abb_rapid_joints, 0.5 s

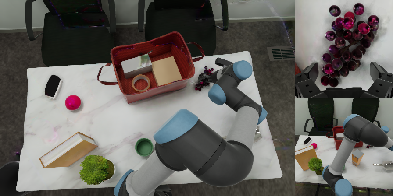R joints -228 -57 99 -130 -74 -28, 563 -329 37, 20 20 -96, -32 -91 -25, 78. Camera 205 34 1104, 28 -4 -96, -12 -99 1
MoveAbsJ [-228.4,-57.5,98.6,-129.9,-74.0,-28.1], vmax, fine, tool0;
g_MoveTo 78.2;

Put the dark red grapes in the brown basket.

MoveAbsJ [-228.0,-56.7,98.6,-130.7,-74.0,-28.3], vmax, fine, tool0;
g_MoveTo 46.8;
